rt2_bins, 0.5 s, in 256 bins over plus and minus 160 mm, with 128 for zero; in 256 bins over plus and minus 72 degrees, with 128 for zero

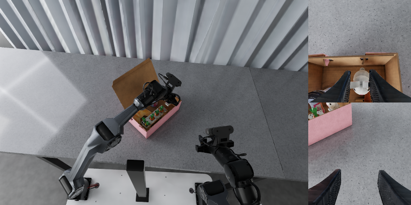R 182 -261 174, 74 15 -65, 19 -98 -1, 46. L 427 -118 119, 49 -32 -81, -67 -73 -12, 24. Camera -100 -31 834, 56 -1 -83, 3 -100 3

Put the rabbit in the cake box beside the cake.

0 128 128 128 128 128 128 137 129 122 110 128 129 129 221
